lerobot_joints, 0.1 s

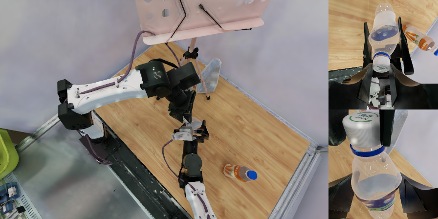R joints 48 100 36 64 13 -29, 356 -1 156, 82 57 1, 49 -71 50, 69. L joints -31 102 105 -65 15 -60, 318 35 235, 25 -45 -86, 37 -78 51, 29. Camera 151 -2 750, 24 23 -94, 69 -73 0
{"right_j1.pos": 47.7, "right_j2.pos": 100.4, "right_j3.pos": 36.3, "right_j4.pos": 64.3, "right_j5.pos": 12.8, "right_j6.pos": -29.1, "right_grip.pos": 80, "left_j1.pos": -31.2, "left_j2.pos": 102.2, "left_j3.pos": 105.0, "left_j4.pos": -65.3, "left_j5.pos": 14.5, "left_j6.pos": -60.4, "left_grip.pos": 34}

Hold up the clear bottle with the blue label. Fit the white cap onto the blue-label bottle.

{"right_j1.pos": 48.0, "right_j2.pos": 100.0, "right_j3.pos": 36.7, "right_j4.pos": 66.6, "right_j5.pos": 11.7, "right_j6.pos": -29.3, "right_grip.pos": 33, "left_j1.pos": -34.3, "left_j2.pos": 104.9, "left_j3.pos": 111.7, "left_j4.pos": -68.3, "left_j5.pos": 12.4, "left_j6.pos": -24.5, "left_grip.pos": 0}
